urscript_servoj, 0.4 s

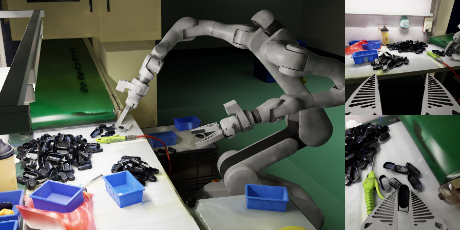R joints 52 -33 -119 -95 153 -7 -51, 669 -82 42, 51 5 -86, -11 -99 -12, 26. L joints 127 -3 -8 -164 -6 16 -5, 349 260 101, 94 0 -33, 0 -100 0, 119. Camera 603 1720 740, -10 -93 -34, -99 11 0
servoj([0.9146, -0.5802, -2.0684, -1.6506, 2.6672, -0.1234, -0.8950]) # right
rq_move(199) # right
servoj([2.2171, -0.0560, -0.1445, -2.8633, -0.0973, 0.2809, -0.0893]) # left
rq_move(2) # left

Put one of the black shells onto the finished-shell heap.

servoj([0.9990, -0.5320, -2.0853, -1.6575, 2.7524, -0.1227, -0.9153]) # right
rq_move(206) # right
